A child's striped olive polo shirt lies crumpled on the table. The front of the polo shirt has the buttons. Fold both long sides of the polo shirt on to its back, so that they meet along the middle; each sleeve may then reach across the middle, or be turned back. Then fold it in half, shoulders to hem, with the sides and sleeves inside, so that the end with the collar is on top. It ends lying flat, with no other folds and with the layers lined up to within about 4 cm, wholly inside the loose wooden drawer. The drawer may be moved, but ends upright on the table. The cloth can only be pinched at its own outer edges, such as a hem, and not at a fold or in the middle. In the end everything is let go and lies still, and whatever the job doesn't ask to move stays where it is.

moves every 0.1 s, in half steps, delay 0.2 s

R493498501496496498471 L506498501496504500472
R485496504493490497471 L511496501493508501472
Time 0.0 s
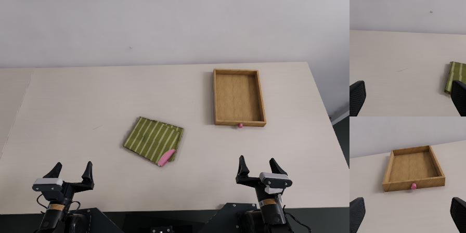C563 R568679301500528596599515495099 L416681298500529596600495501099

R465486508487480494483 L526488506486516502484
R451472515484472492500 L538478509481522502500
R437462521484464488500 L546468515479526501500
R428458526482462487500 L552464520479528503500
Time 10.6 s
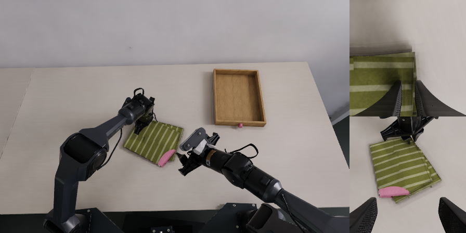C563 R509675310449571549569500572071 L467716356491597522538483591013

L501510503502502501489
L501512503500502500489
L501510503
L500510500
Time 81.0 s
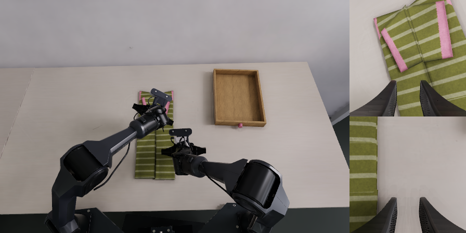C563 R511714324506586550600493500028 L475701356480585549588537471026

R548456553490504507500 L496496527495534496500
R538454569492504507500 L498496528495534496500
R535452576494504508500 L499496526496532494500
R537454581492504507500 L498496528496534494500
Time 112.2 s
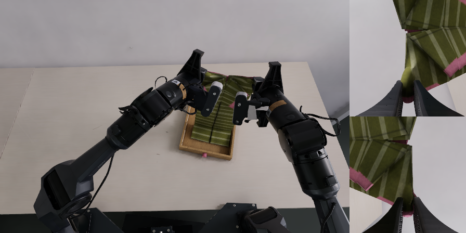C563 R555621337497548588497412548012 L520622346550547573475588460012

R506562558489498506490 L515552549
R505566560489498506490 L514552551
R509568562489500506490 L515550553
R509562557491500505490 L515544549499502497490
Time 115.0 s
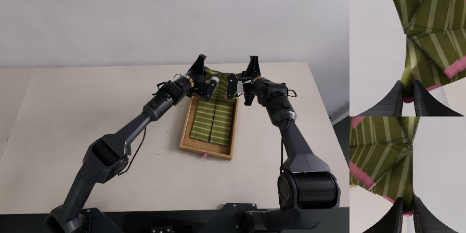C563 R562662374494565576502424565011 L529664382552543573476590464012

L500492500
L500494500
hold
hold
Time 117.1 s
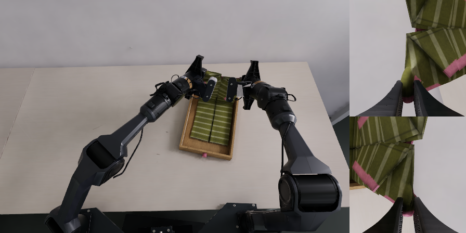C563 R562667369494567574506426567012 L527664379551547572478588458012

R481538436489504506490 L488564431470492508490
R481538441490504507490 L486564436472492507490
R482542439489504506490 L486566431472492507490
R481546436489504506490 L485568429473494505490
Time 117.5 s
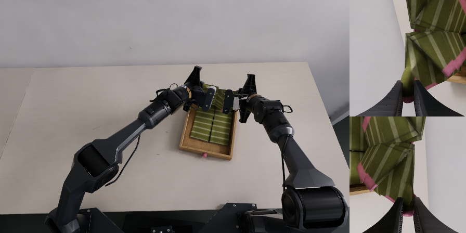C563 R559673359493572570510431572012 L525670368547559566477580445012

R483544437490504507490 L486564431475494506490
R483548437490504507490 L487566430476496504490
R482548434490504507490 L487568428477496502490
R482546439491502505490 L488566431479496501490
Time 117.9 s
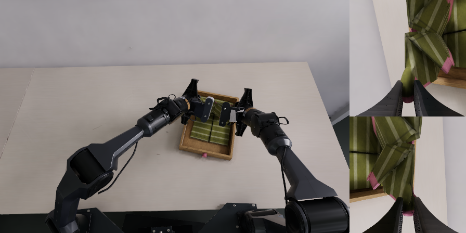C563 R557681349493576565515437576012 L522679359543568559478572434012

R482552439489502506490 L492568432482496500490
R483556441487502505490 L492572432483496499490
R486548449489502504490 L493562444487498499490
R489556457488502503490 L494570451488500501490
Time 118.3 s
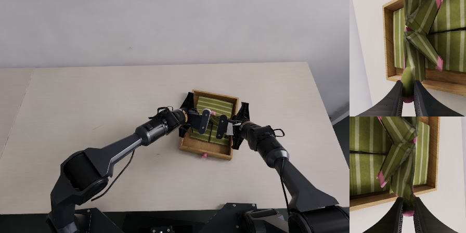C563 R554690339491580560519442580012 L519688348541574553479564426012

R491564463488502503490 L495576458488500501490
R491560472488502503490 L496570465490500502490
R491554476488500501490 L498564471492500503490
R494532484490500502521 L499548478491500505522
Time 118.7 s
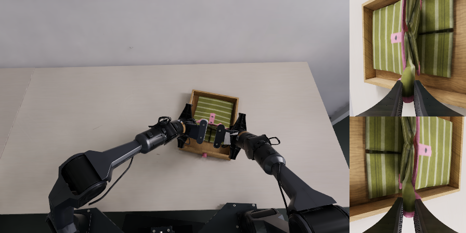C563 R553699332491583555521448583012 L518697341541577549481560422012

R496516489490500502521 L499536484493500506522
R494514484491500500517 L495534478492502507516
R491516476492498498500 L494536471492502507500
R492498474492498498500 L493520468493504510500
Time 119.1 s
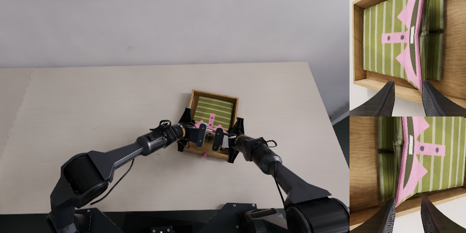C563 R552703330490585551523452585030 L518701340541578547482558420032

R495482473490496498500 L492500470492504512500
R502438492495494497500 L495452487495506511500
R504400511498492495500 L501412507499506511500
R504376524503490495500 L506388520503508508500
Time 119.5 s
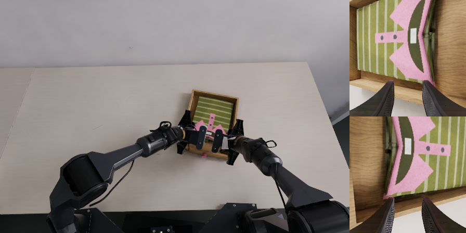C563 R551702328490587549522454586031 L517701337539580545480555419032

R508372526504492495500 L503384526504506506500
R508400515502494496500 L496412522504504506500
R507424508500494496500 L493440514501504507500
R504460500 L493476506499504506500
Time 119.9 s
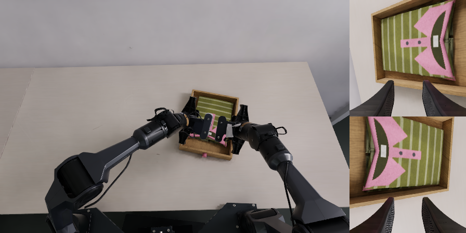C563 R552683333490585551518451585031 L520681341540579546476558422032

R503482495 L494500499497502507500
R502496492 L495514496496500505500
R502498492 L495518496496500505500
R501498494 L497518496496500505500
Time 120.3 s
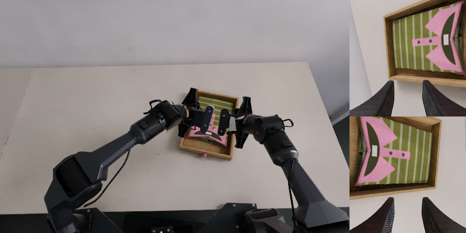C563 R552676335490585552516450585031 L519674343540579547475559423032

R501498494 L495518496
R501496494 L497518496
R502496496 L499514497
L498512499
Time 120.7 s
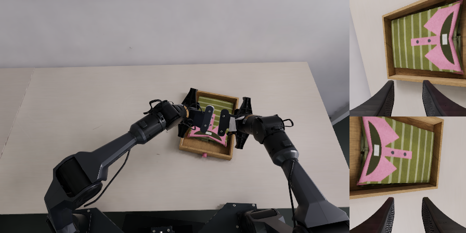C563 R552676334490586550516451586031 L519674343540579546474558423032

L498508499
hold
hold
hold
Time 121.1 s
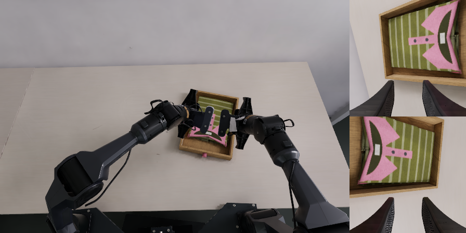C563 R552676334490586550515451586031 L519675342539580545474557422032

hold
hold
hold
hold
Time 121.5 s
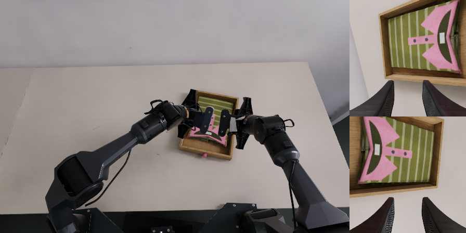C563 R553676334490586550515451586031 L519676342539580545473557422032

hold
hold
hold
hold
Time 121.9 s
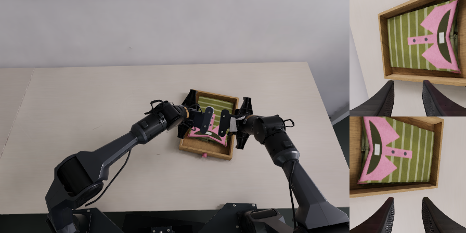C563 R553676334490586550515451586031 L519676342539580545473557422032

hold
hold
hold
hold
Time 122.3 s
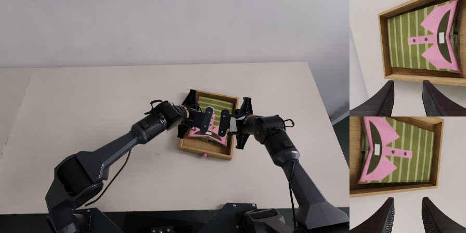C563 R553676334490586550515451586031 L519676342539580545473557422032

done
